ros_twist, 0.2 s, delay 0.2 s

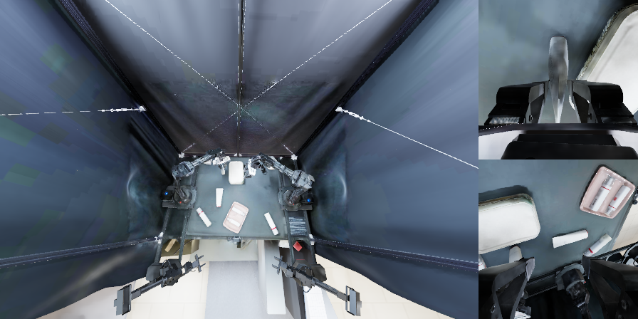R 137 -55 262, -29 40 -87, -94 5 34, 60. L 242 141 128, -22 -4 -97, 38 -92 -5, 18. Camera -226 8 1254, 44 -1 -90, 1 -100 2

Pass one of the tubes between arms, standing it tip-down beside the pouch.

right_twist: {linear: {x: -0.008, y: -0.009, z: 0.006}, angular: {x: -0.03, y: 0.00, z: -0.04}}
right_gripper: {position: 0.061}
left_twist: {linear: {x: 0.001, y: 0.001, z: -0.008}, angular: {x: 0.00, y: 0.00, z: 0.00}}
left_gripper: {position: 0.000}
